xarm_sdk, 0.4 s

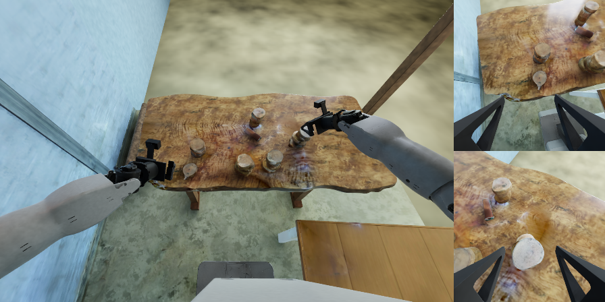R 736 -334 166, 56 31 -77, 49 -87 0, 89. L 491 310 211, 63 -12 -77, -18 -98 0, 89. Head 0 58. Camera 161 60 849, 53 0 -85, 1 -100 0
right.set_servo_cartesian([735.6, -333.6, 166.3, 179.9, -40.1, 29.2])
right.set_gripper_position(844)
left.set_servo_cartesian([491.0, 310.1, 211.4, -180.0, -39.6, -10.7])
left.set_gripper_position(837)
head.move(0.0, 58.2)

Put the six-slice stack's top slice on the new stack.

right.set_servo_cartesian([732.9, -332.8, 152.0, 179.8, -39.9, 29.2])
left.set_servo_cartesian([491.1, 310.3, 211.4, -179.9, -39.6, -10.7])
left.set_gripper_position(850)
